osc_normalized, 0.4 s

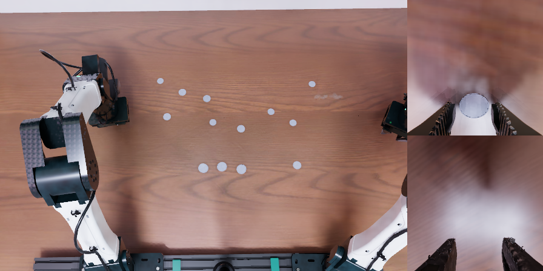R 332 -430 56, -2 1 -100, -47 -88 0, 37. L 394 307 14, 10 1 -100, 13 -99 0, 24. Camera 30 25 906, 33 4 -94, 0 -100 -4

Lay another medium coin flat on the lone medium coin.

[0.000, 0.000, 0.000, 0.000, 0.000, 0.000, 0.22, 0.155, 0.007, 0.212, 0.029, -0.152, -0.025, 0.79]
